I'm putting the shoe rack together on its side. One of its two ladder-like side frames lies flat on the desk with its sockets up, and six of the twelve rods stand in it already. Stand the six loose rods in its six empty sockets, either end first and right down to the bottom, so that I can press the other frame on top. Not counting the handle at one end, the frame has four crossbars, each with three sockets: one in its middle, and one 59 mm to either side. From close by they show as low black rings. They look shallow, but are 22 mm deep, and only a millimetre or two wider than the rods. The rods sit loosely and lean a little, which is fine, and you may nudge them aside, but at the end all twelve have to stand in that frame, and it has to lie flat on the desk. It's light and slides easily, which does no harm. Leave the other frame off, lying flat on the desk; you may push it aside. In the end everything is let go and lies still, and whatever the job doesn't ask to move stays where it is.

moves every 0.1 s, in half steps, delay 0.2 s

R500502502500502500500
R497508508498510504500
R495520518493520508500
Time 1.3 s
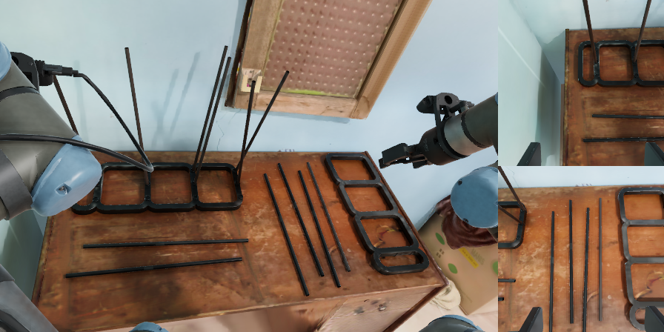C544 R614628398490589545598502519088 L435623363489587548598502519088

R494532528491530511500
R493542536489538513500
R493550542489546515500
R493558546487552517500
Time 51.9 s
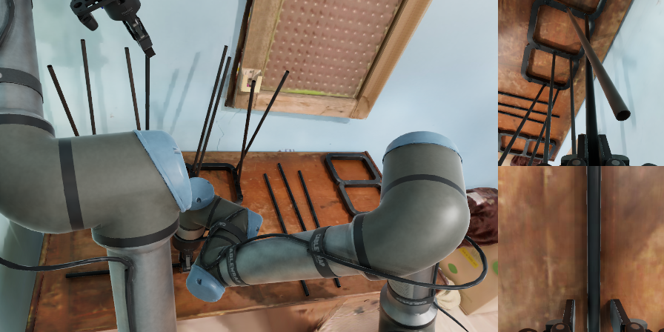C544 R503730380500600500521500402034 L464618459539588525448499585012

hold
L502504500
L502504500
L502504500
L500506500
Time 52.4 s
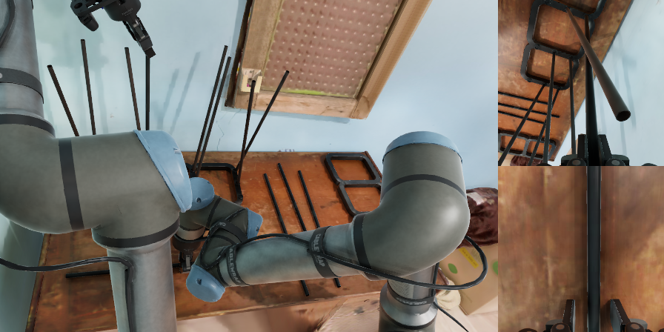C544 R503730380500600500521500402034 L465619459539588525448499585012

L500508500
L500510500
L500512498
L500512498
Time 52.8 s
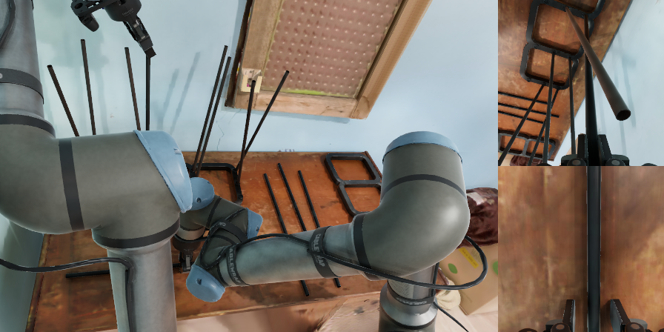C544 R503730380500600500521500402034 L465619459539588525448499585012

L498514498
L498514500
L498514498
L498514498
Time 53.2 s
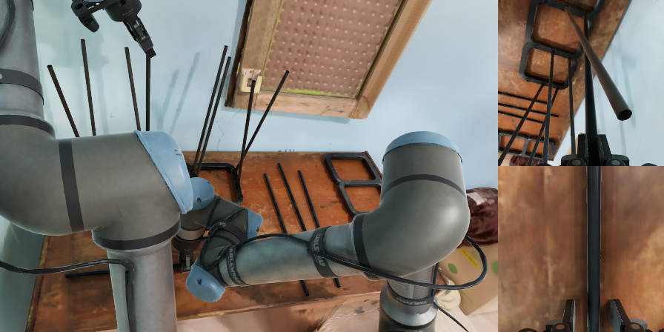C544 R503730380500600500521500402034 L465619459539588526448498585012

L498514498
L498514500
L498514500
L498514500
L498514500
L498514500
L498514500
L498514500
L498514500
L498514500
L498514500
L498502500
L498490500
L498490500
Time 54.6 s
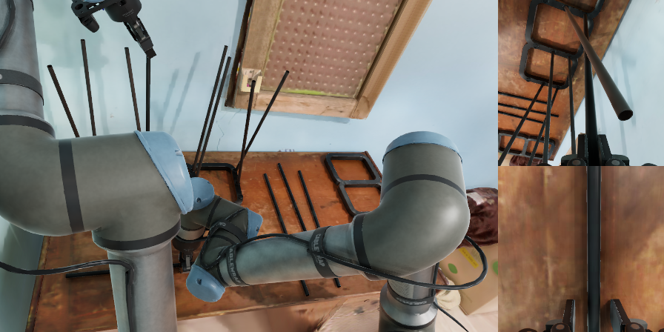C544 R503730380500600500521500402034 L465619459539588526448498585012

L496486500
L494486498
L496488500
L498496500
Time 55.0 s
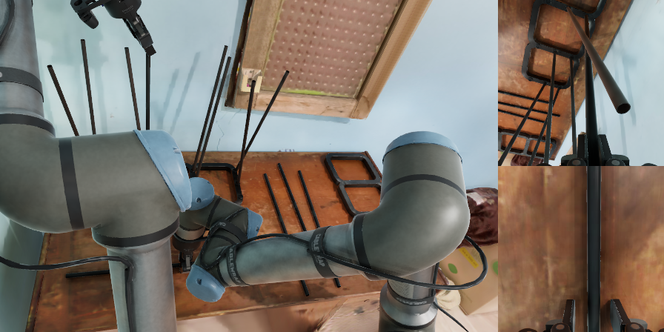C544 R503730380500600500521500402034 L464616458539588525448499585012

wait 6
L500504500
L500504500
L500506500
L502502500
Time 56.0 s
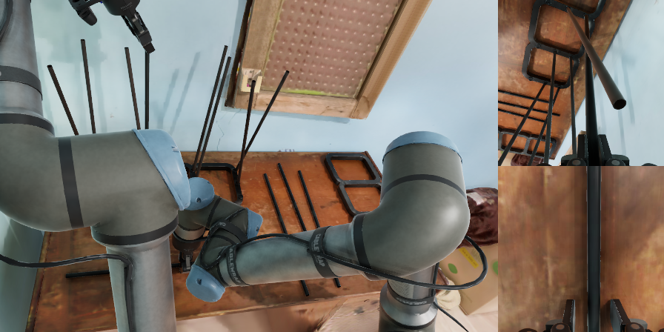C544 R503730380500600500521500402034 L464616459540589524448500585012

hold
L502502498
L502502498
L502502500
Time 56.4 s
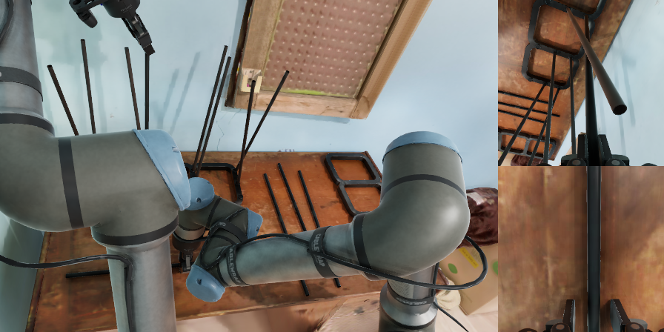C544 R503730380500600500521500402034 L464617459540589525448500585012

L502500500
L502502500
L502504500
hold
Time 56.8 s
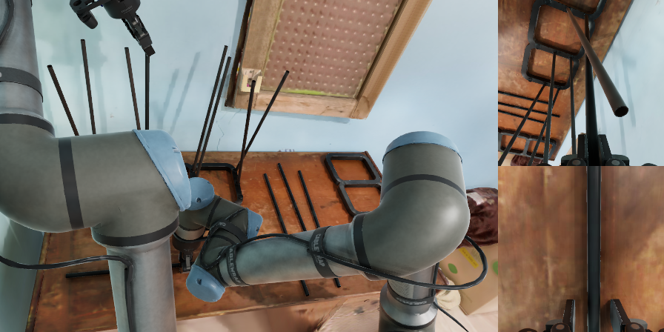C544 R503730380500600500521500402034 L464618459540589525448500585012

hold
hold
hold
hold
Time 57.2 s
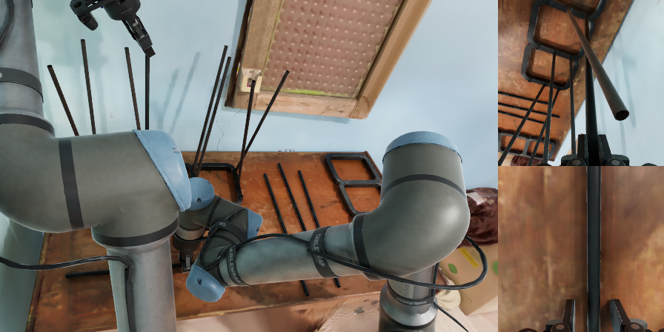C544 R503730380500600500521500402034 L464618459539589525448499585012

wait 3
L500502500
hold
hold
L500502502
hold
L500504500
L500504500
L500504500
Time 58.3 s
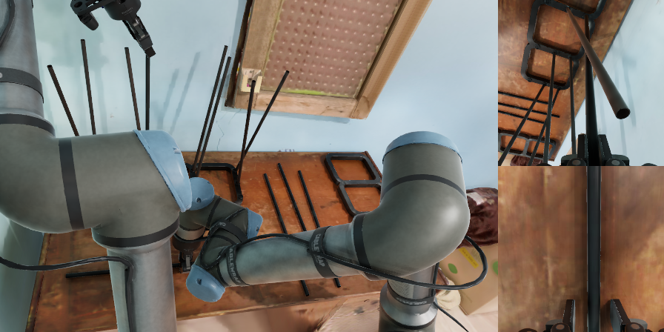C544 R503730380500600500521500402034 L465618459539588525448499585012

L500502500
L500504500
L500504500
L500504500
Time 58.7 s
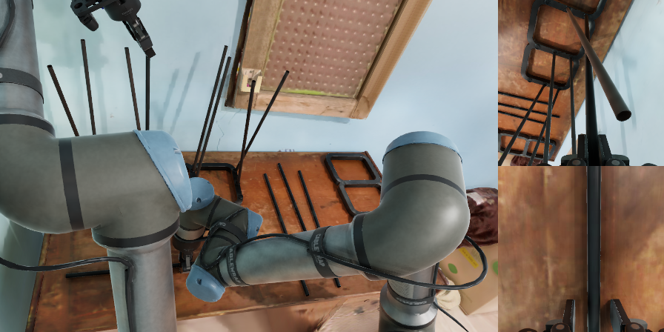C544 R503730380500600500521500402034 L465619459539588525448499585012

L500506500
L500508500
L500510500
L500512500
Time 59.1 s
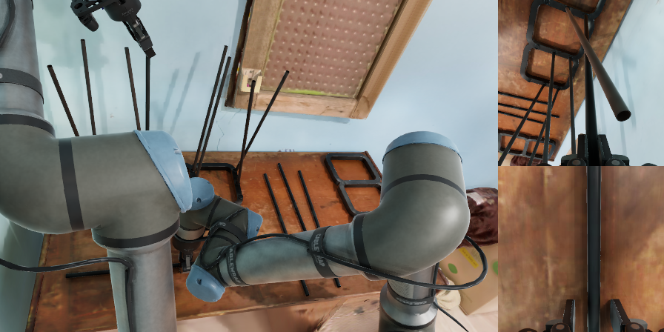C544 R503730380500600500521500402034 L465619459539588525448499585012

L500510500
L498512500
L498514500
L498514500
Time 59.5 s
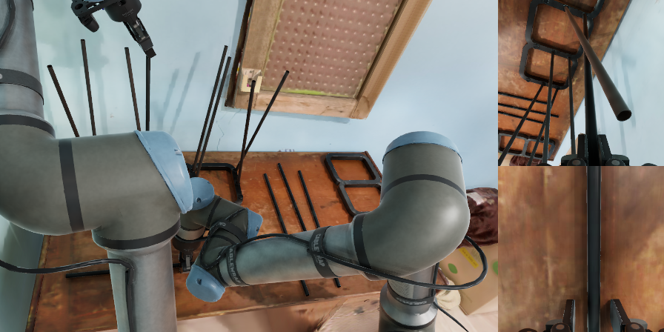C544 R503730380500600500521500402034 L465619459539588526448498585012

L498514498
L498512500
hold
hold
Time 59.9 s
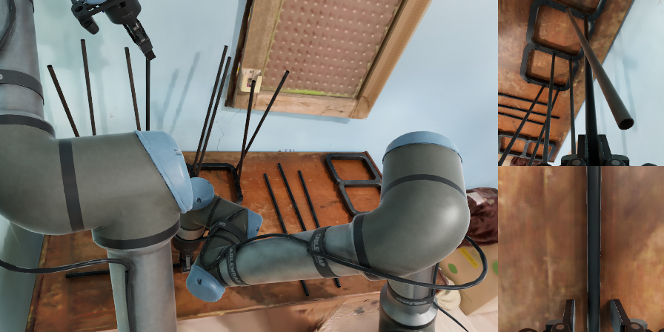C544 R503730380500600500521500402034 L465621459539589525448499585012

hold
R500500500500500500466 L500506500
R500500500500500500466 L500510500
R500500500500500500468 L500514500
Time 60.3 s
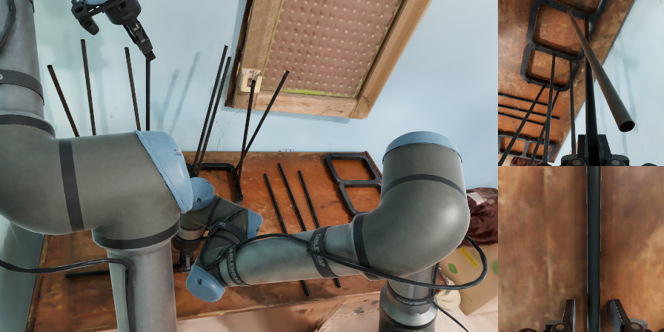C544 R503730380500600500521500402033 L465621459539589525448499585012

R500500500500500500484 L500510500
R500500500500500500490 L500510498
R500500500500500500490 L500508498
R500496500500500500490 L500506498
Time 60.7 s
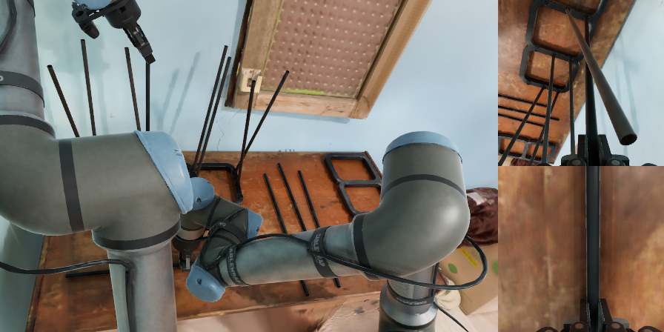C544 R503730380500600500521500402011 L464624459540589524448500585012

R500490500 L500504500
R500480500 L500504498
R498472500 L500504498
R498466500 L500504498498500500534
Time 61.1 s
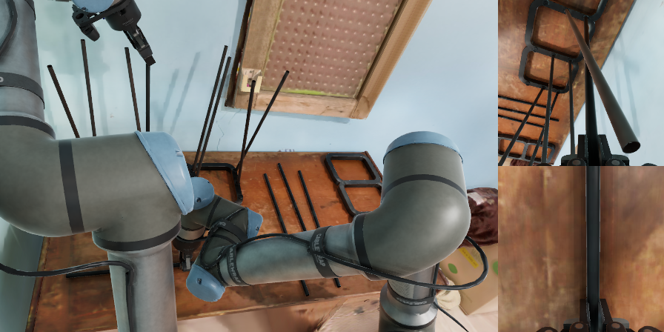C544 R503729380501600500521500402011 L465624459539588525448499585012

R498466500 L500504498498500500534
R498464502499504508490 L500502498498500500534
R498464502501506516490 L500498500500500500524
R498464502500510522490 L500488500500500500512
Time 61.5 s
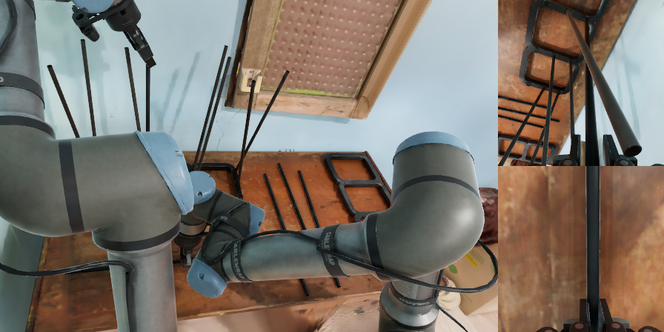C544 R503724380500600500521500402011 L464625459540589524448500585034

R498466502502510522490 L500480500
R498466502502510524490 L500472500
R498466502502510524490 L500470500
R498464502500510524490 L500468500
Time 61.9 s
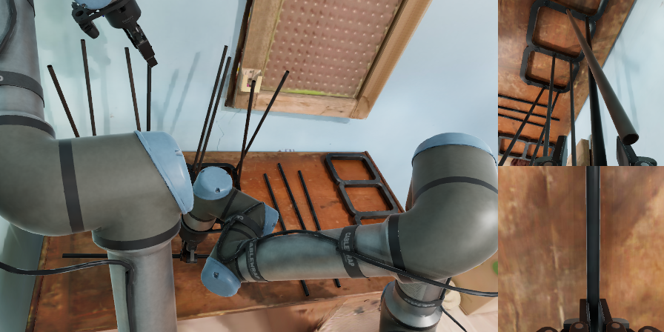C544 R503718380486599501515503401011 L465622459539589524448500585046

R498464502500512524490 L500470500
R500464502500512524490 L500468502
R498466502502512524490 L500468502
R498476502501506514490 L500480502
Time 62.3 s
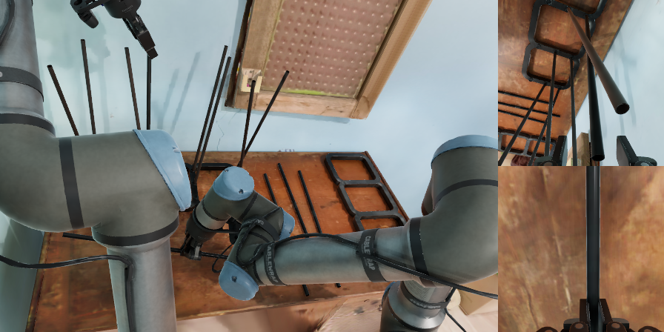C544 R502712380472596503507505400011 L465616459539589524448500585046

R498476500501506516490 L500482500
R500472500501508518490 L500478500
R500466502502512526490 L500478498
R498466502502512526490 L500490498
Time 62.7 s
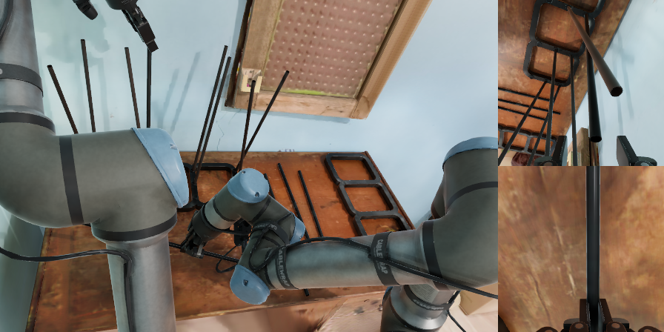C544 R502707380461592505502507400011 L464611459539589524448500585046

R498464502500512526490 L500498498
R498464502500512526490 L500496496500502500500
R500464502502512526490 L500494496
R500466502502512528490 L500496498
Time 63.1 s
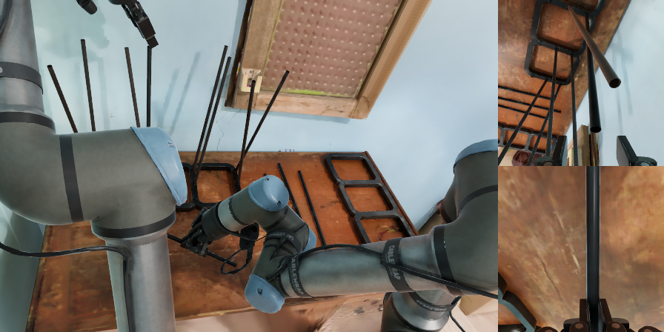C544 R501701380448585509493507400011 L465610458539589524448500586046

R500476502501508518490
R500478502501508518490 L500498498
R500480502501508516490
R500478502501510520490 L498498498500502500500
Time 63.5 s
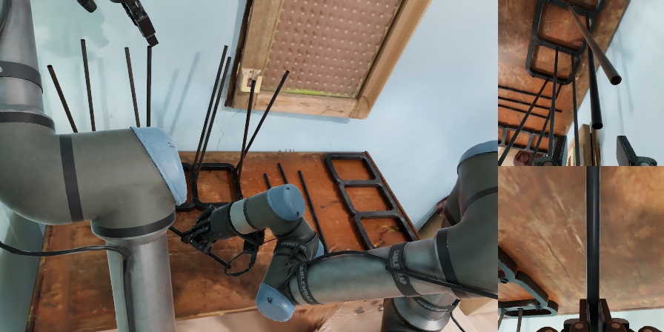C544 R501697380438577513487506401011 L465609458540589524449500586046

R498480500501508518490 L498496498
R500482500501508518490 L498496498
R500482500501508518490
R500484502501508516490 L500500498
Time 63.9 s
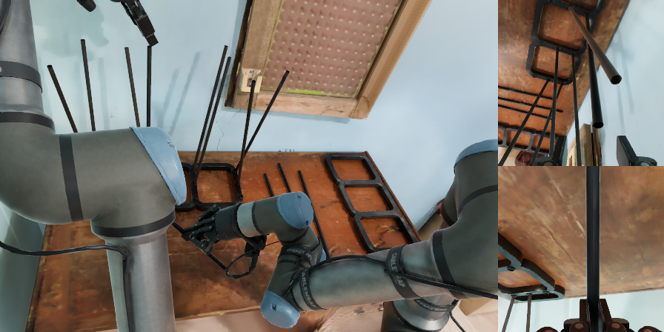C544 R501693380429568517481505402011 L465608458540589524450499586046

R500486500501506514490
R500488500501506510490 L500498498
R500488500501504510490
R498490502501504508490 L500496498
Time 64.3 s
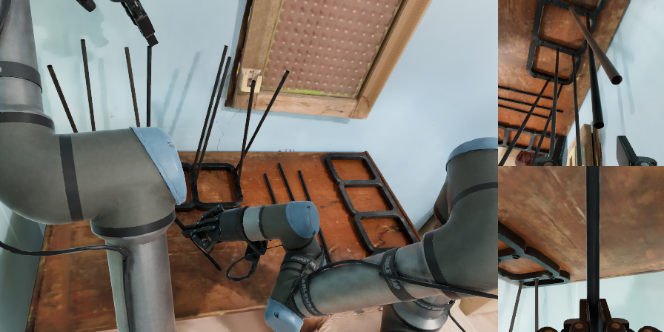C544 R501690380424562521476503403011 L465608458540589524450500586046

R500490502499504508490 L500496498
R500492500500504506490 L500496498500502502500
R500492500500502506490
R500494500502502506490
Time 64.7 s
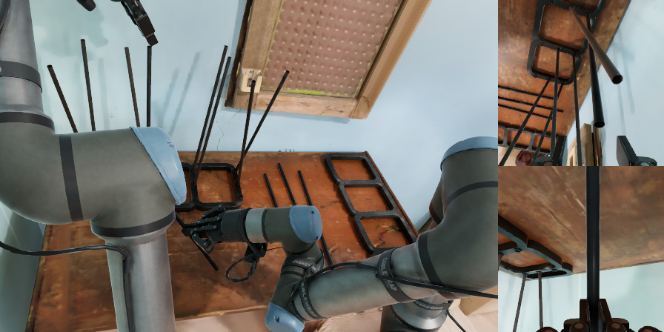C544 R501688381422558523473502404011 L465608457540589524450500586046

R500494502
R502494500500504504490
R500492500500502504490 L500500500
R500490500500502506490
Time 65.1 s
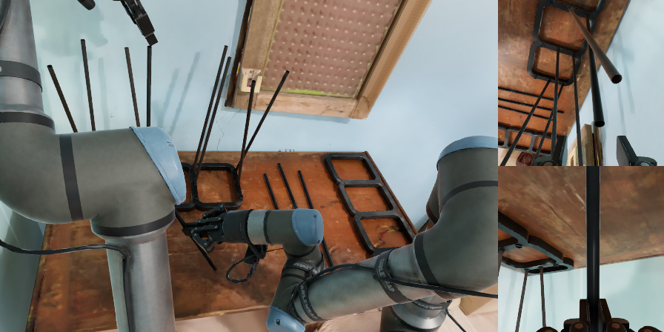C544 R501688381421556524472502404011 L465608457539589523450499587046

R500492502502502506490
R502494502
R502494502500502504490 L500498500
R500494500500502504490
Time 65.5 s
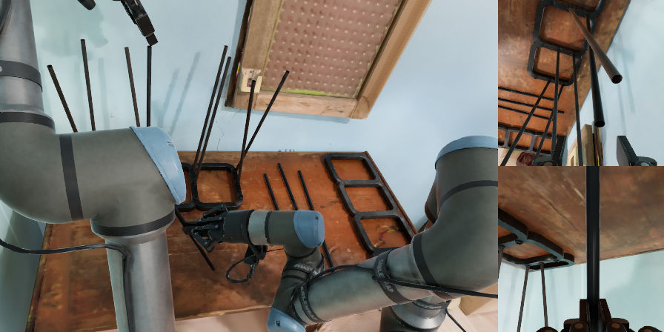C544 R501686381419553525471501404011 L465608457539589523450499587046

R500492500500502506490
R500494500502504506490
R500494500 L500500498
hold
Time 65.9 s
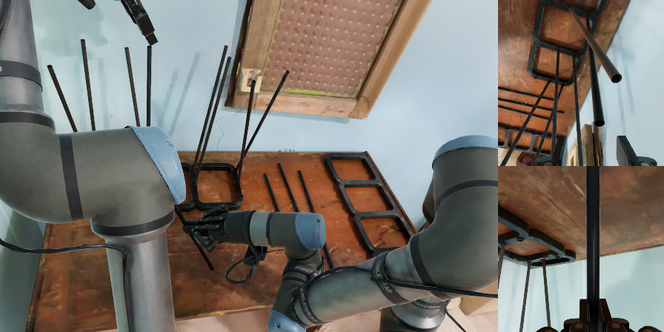C544 R501685381418551526470500405011 L465607457539589523450499587046

hold
L500496500
hold
hold
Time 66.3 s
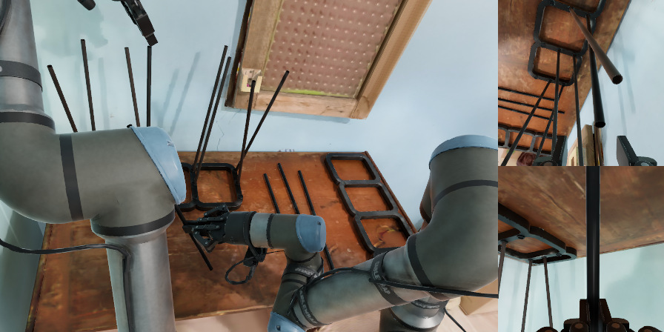C544 R501685380418550527469500405011 L465608457539589523450499587046

hold
hold
R487494511502502504490
R451476537509506513490
R405456569516514525490
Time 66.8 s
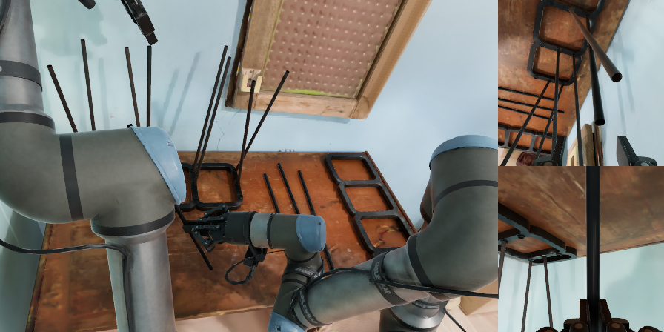C544 R501684381417550527469500405011 L465607457539589523450499587046

R373444595523522538490
R364448600525526544490
R379460595523528548490
R402476581519526546490
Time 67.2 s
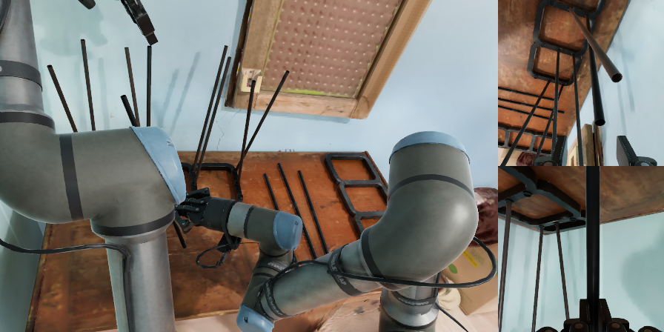C544 R481675396413527542457504410011 L465607457539589523450499587046

R433490561513522539490
R461500537508514525490
R485504515503506510490
R496504502
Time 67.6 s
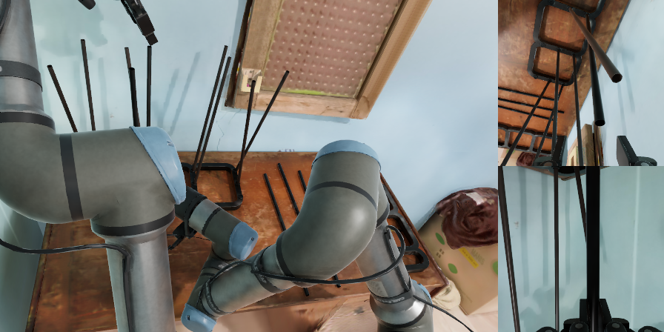C544 R467672408417501556444500417011 L465607457539589523450499587046

hold
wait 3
L493490479498502500500
L484470423498508502500
L473444350498514504500
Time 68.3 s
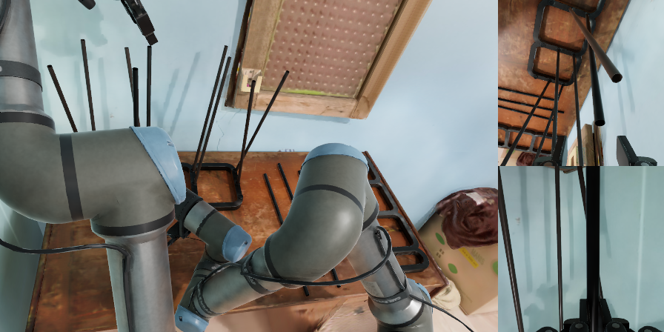C544 R466672408417500556444500417011 L465608457539589523450500587046

L475432290500518506500
L489442275500518504500
L503462294500518504500
L508478358500512502500
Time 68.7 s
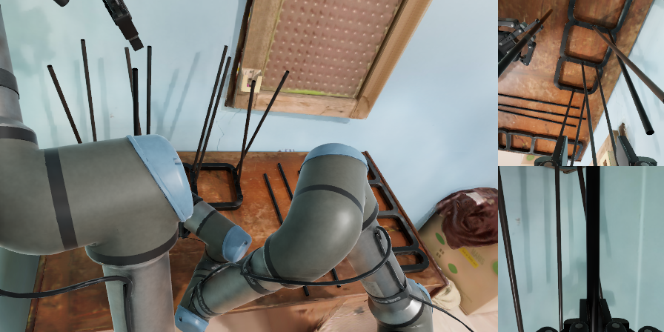C544 R466672408417500556444500417011 L461598424539590517459500591046

L505490432500506502500
L501496484
hold
hold
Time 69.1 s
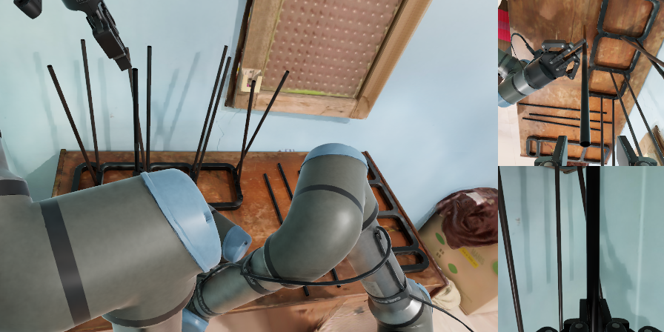C544 R466672408417500556444500417011 L462595407539591515464500593046

hold
L508514503
L524550506
L540584505
L538580503502500498500
L522542500
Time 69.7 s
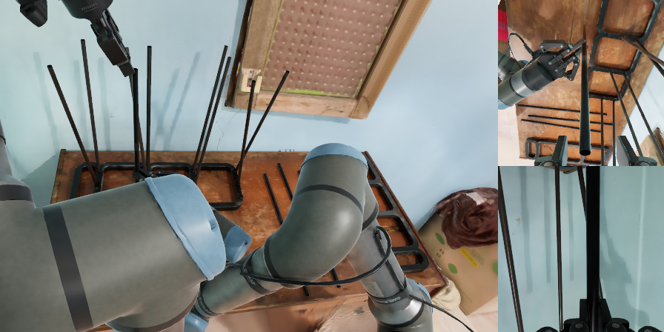C544 R466672408417500556444500417011 L465603407539591515464500593046

L506510498
hold
hold
hold
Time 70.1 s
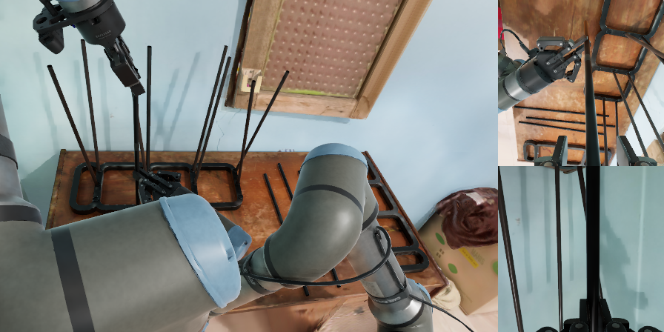C544 R466672408417500556444500417011 L468608407540590516464500593046

hold
L500500500500500500460
L500500500500500500460
L500500500500500500460
L500500500500500500470
L500500500500500500485
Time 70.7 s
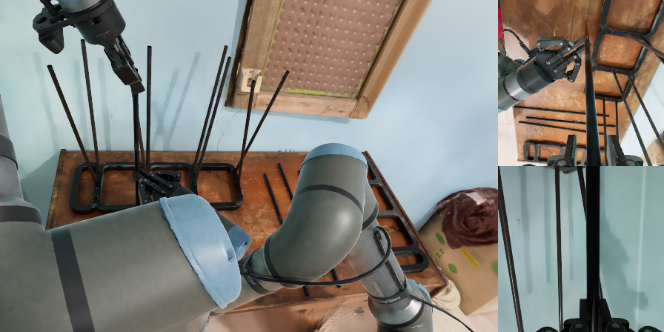C544 R466672408417500556444500417011 L468608407540590516464500593015

L500500500500500500488
L500500500500500500488
L500500500500500500488
R500500500500500500540
R500500500500500500540
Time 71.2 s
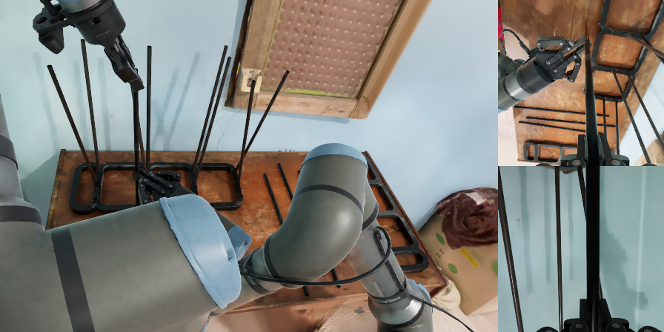C544 R466672408417500556444500417011 L468608407540590516464500593012

R500500500500500500540
R500500500500500500540
R500500500500500500531
R500500500500500500518
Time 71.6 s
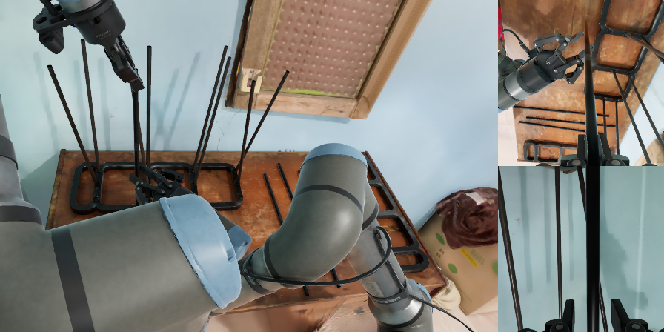C544 R466672408417500556444500417048 L468608407540590516464500593012

R500500500500500500506
hold
hold
L481502513
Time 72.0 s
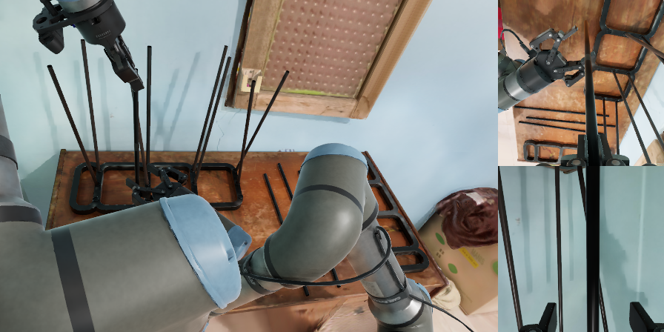C544 R466672408417500556444500417066 L468608407540590516464500593012

L431506541
L368514572
L325526585500502500490
L328534574
L372530549
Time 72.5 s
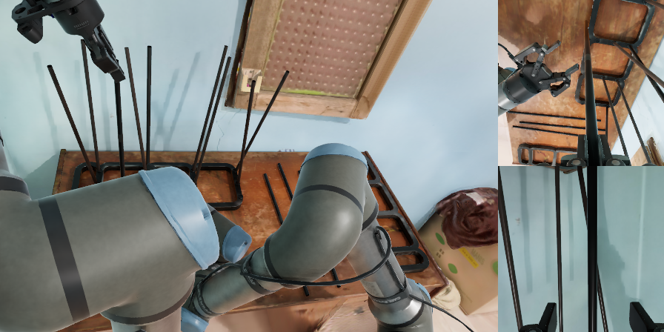C544 R466672408417500556444500417066 L449610418540590516464499593012

L438516522
L484506505
hold
hold
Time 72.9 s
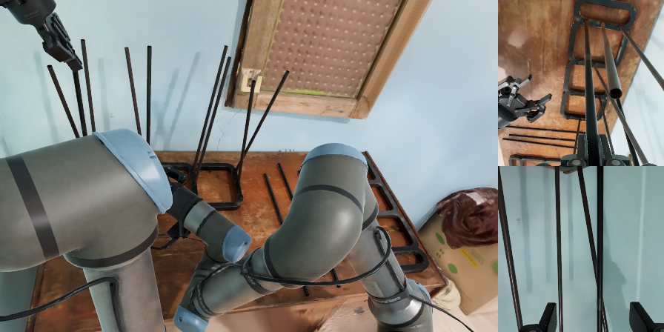C544 R466672408417500556444500417066 L433614424540590516465499594012

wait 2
R504500504
R511502513496502496500
R526508528493504489500
R541514543487506483500
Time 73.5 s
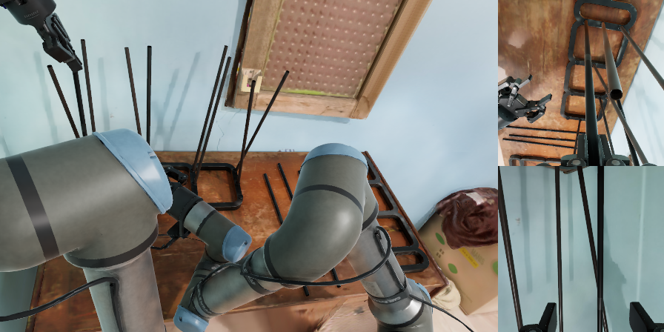C544 R467673409417501556444500417066 L433614424540590515465500594012

R560518555484508479500
R578526560478510474500
R600532562474512470500
R618542561470514468500
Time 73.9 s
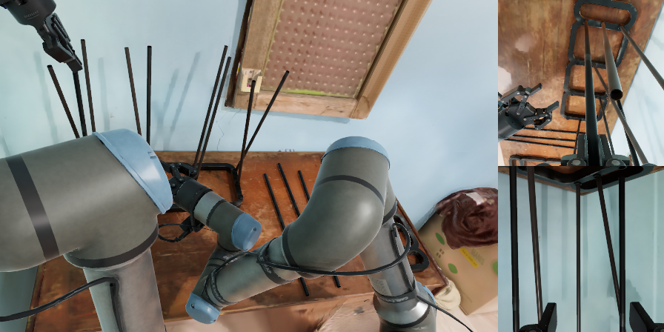C544 R476677418421518559440500420066 L433614424540590515465500594012

R638550554468516468500
R655558544464518469500
R672564529460520469500
R684568512458522469500
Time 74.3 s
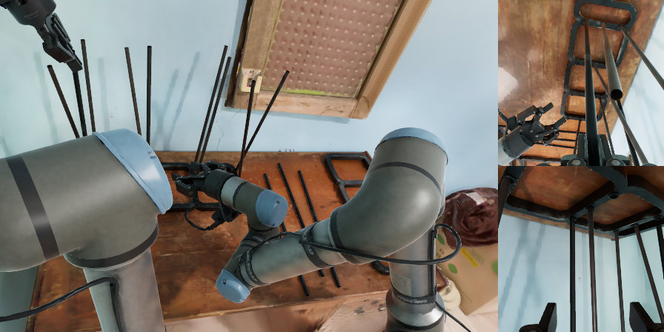C544 R500686427434545560432498427066 L433614424540590515465500594012

R691570492456524471500
R694572474456524473500
R690568458458524475500
R681566445460524477500
